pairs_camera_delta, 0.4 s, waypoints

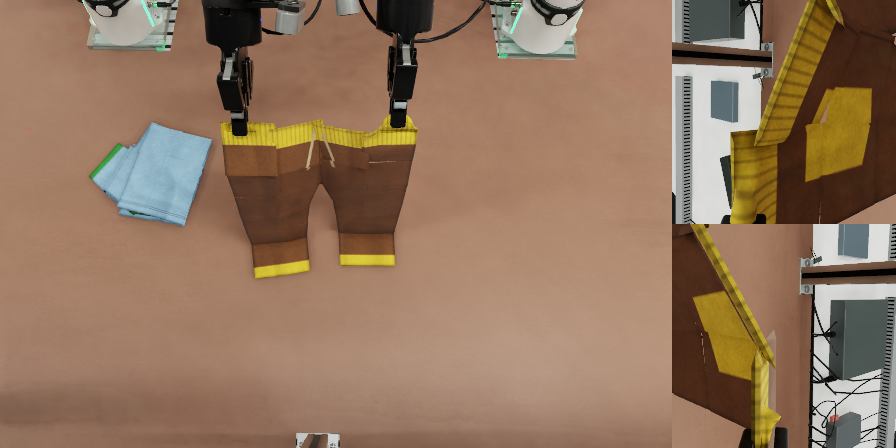R -141 -144 718, -2 89 46, -2 46 -89, 12. L 89 -153 701, -2 91 41, 2 -41 91, 12. Camera 1040, 0 -32 -95

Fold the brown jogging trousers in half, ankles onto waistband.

R: position x=-10 y=-46 z=+51 rotation rx=-2.6 ry=+0.3 rz=+0.2 grip=-12 | L: position x=-2 y=-39 z=+40 rotation rx=-3.9 ry=-0.2 rz=+0.5 grip=-12
